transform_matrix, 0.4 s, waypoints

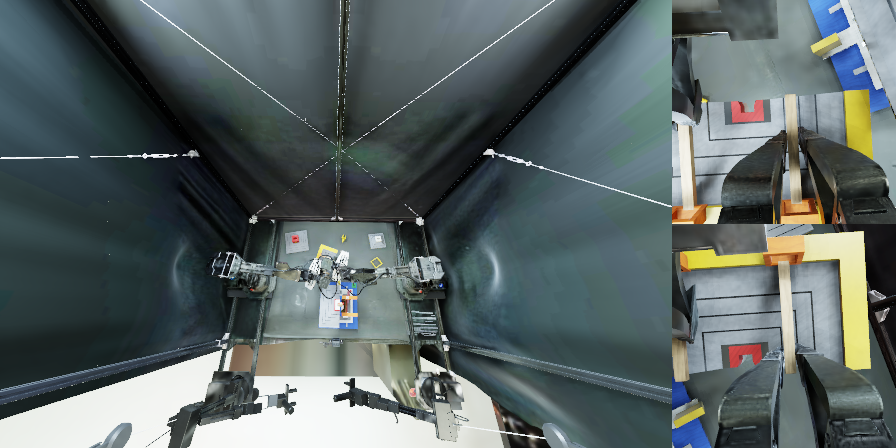R 88 23 218, 53 45 -72, 85 -34 40, 7. L 28 72 186, 21 -50 -84, -85 33 -41, 8. Camera -180 15 1234, 43 -1 -90, 1 -100 1
right matrix: 0.066 0.848 0.526 0.088 0.825 -0.343 0.449 0.023 0.561 0.405 -0.722 0.218; gripper: 0.007
left matrix: -0.480 -0.853 0.206 0.028 -0.799 0.328 -0.504 0.072 0.363 -0.406 -0.839 0.186; gripper: 0.008

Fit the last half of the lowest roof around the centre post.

right matrix: 0.066 0.848 0.525 0.088 0.825 -0.342 0.449 0.023 0.561 0.404 -0.723 0.218; gripper: 0.020
left matrix: -0.477 -0.854 0.207 0.028 -0.800 0.325 -0.504 0.073 0.363 -0.406 -0.839 0.185; gripper: 0.000
